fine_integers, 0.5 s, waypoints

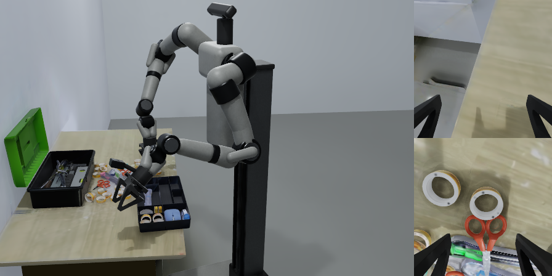R 274 -213 41, 0 -1 -100, -9 100 -1, 66. L 512 271 148, 74 11 -67, -2 -98 -18, 89. Base. Camera 750 1573 836, -36 -87 -34, -92 38 0
27401,-21303,4119,1406,-31363,84,6593,51204,27091,14759,-27308,1307,-12009,8906,0,0,0

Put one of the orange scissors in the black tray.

27464,-20819,1369,1435,-31342,38,6706,51212,27077,14761,-27293,1300,-12023,8906,-11,-3,-2
